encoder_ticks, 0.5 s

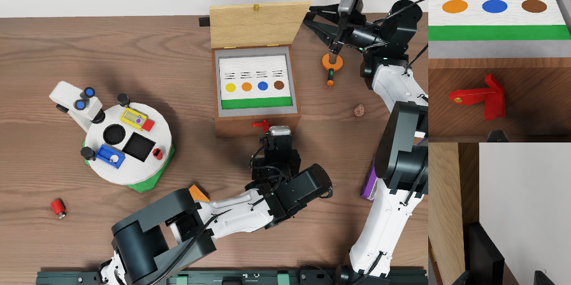R joints -9 131 94 37 -74 -15, 566 -181 242, 44 90 -1, 87 -42 26, 31. L joints -66 115 65 1 -58 -44, 317 -89 119, 91 5 -41, 5 -100 0, 0. Camera 19 23 914, 35 2 -94, 0 -100 -2
1950,3541,3118,2464,1210,1872,31,1298,3361,2784,2059,1394,1545,0

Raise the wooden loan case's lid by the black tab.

1975,3667,3361,2346,1222,2173,30,1298,3361,2784,2059,1394,1545,0
